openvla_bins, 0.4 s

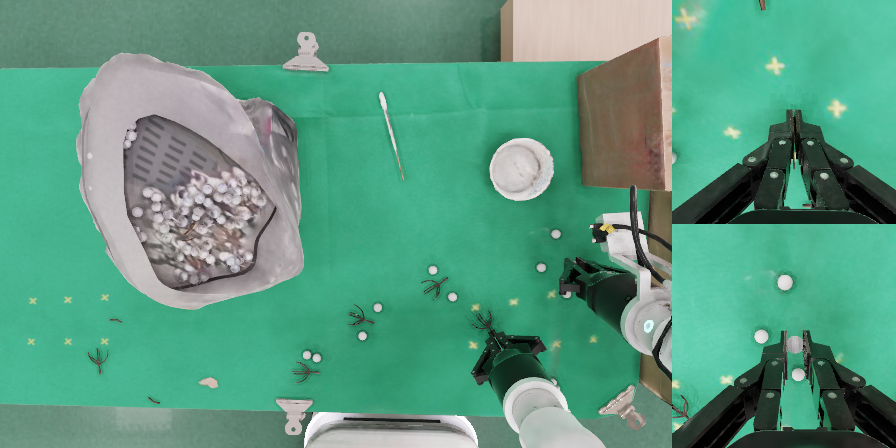R 370 64 816, 6 -19 98, 100 -6 -8, 13. L 263 188 870, 10 -14 99, -84 52 16, 2. Camera 889, -6 10 -99

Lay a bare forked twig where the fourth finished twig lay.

128 128 128 128 128 128 0 130 128 135 128 129 128 66
